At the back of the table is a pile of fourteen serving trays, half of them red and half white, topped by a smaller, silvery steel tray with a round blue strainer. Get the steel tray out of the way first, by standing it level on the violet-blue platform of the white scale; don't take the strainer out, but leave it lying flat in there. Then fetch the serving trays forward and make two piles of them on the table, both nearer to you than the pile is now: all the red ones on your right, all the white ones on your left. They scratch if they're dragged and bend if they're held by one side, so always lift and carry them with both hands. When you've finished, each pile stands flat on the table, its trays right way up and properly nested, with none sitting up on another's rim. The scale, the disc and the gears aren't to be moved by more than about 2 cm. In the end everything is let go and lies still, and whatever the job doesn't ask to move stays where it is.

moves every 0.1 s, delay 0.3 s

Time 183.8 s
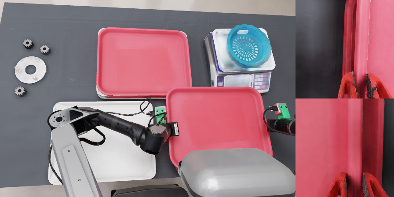C573 R658717285498596528600501503011 L550717281542585533589454504009

R512513490 L514511489
R513512490 L513511490
R510509491 L510508492
R508511493 L509510493
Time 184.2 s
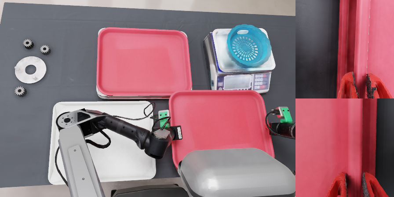C573 R661719283498596528600501503011 L553720279542584533589454504009

R507514495 L508512495
R508517494 L508515494
R507518493 L508516492
R507518493 L508516493
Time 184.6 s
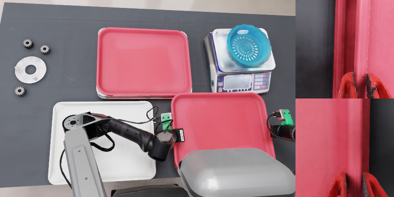C573 R664723281498596528600501503011 L556724277542584534589454504009

R507518493 L508516493
R508517493 L507515493
R508516493 L506514493
R507514494 L505512494
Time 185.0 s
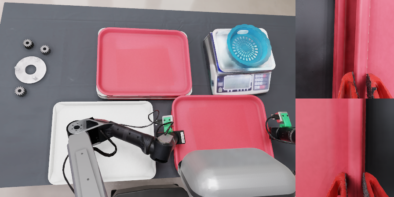C573 R666728279498596528600501503011 L558729275542584533589454504009

R506513494 L505511495
R505513495 L505511496
R504513496 L505511496
R504512496 L504510496
